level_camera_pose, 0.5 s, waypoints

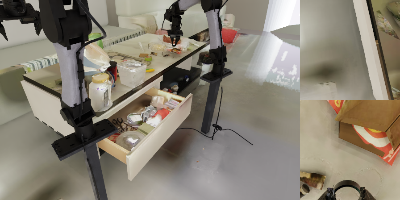R 172 380 1347, -1 98 20, 100 0 4, 20. L -440 154 667, -32 88 35, 74 1 67, 94. Camera 458, 0 53 85, 100 0 0
R543595587499598520600500504020 L390538417468588535574501567094

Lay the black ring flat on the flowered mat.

R527589573491597524596502529008
